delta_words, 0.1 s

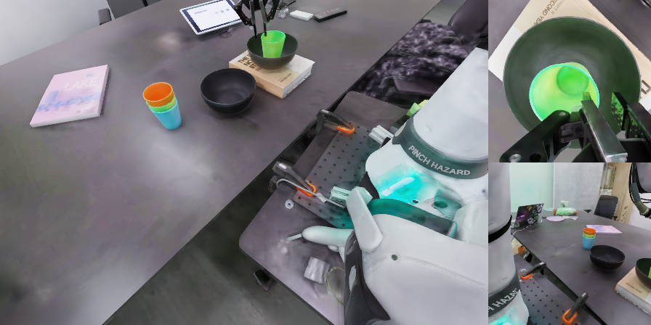R 35 330 708, 15 99 -4, -99 15 1, 27. Camera 472, -4 84 54, 100 5 0

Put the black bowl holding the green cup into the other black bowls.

R left 45 up 5 away 3 tipaway 3 tipright 5 close 1
